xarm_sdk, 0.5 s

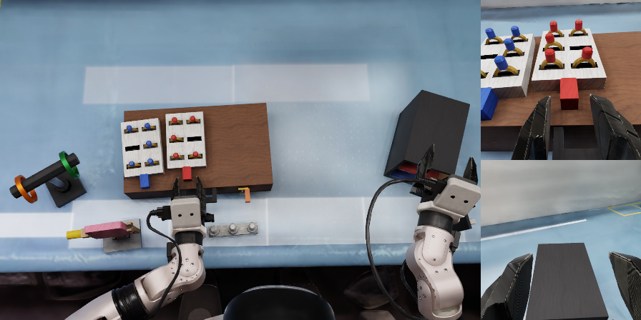R 302 -314 215, 93 -37 -9, -37 -93 1, 60. L 287 132 88, 94 7 -33, 7 -100 -1, 32. Camera 98 33 940, 27 0 -96, 0 -100 0
right.set_servo_cartesian([301.7, -313.5, 215.2, 174.9, -84.8, -16.5])
right.set_gripper_position(610)
left.set_servo_cartesian([286.8, 131.9, 88.4, -179.0, -70.6, 3.3])
left.set_gripper_position(329)

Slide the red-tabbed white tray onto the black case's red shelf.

right.set_gripper_position(611)
left.set_servo_cartesian([303.4, 134.7, 81.5, -178.7, -70.3, 3.0])
left.set_gripper_position(331)
